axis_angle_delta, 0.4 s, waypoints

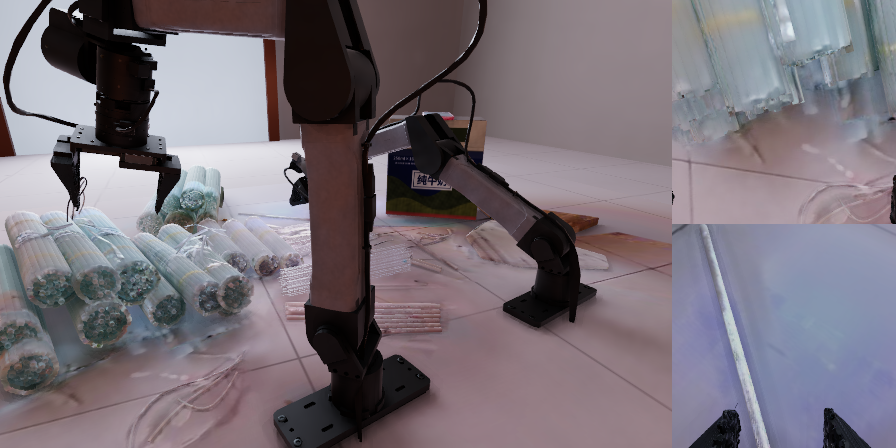R 672 -58 57, 70 31 -64, 40 -92 0, 37. L 276 418 230, 24 17 -95, -15 -97 -21, 93. Camera -311 456 383, 78 -52 -34, -55 -83 0

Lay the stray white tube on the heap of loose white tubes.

right position: -0.2 0.9 -0.1; rotation: -0.03 0.01 1.00 2.0; gripper: 3.7
left position: -0.5 -1.0 1.1; rotation: -0.36 -0.65 -0.67 2.3; gripper: 9.4
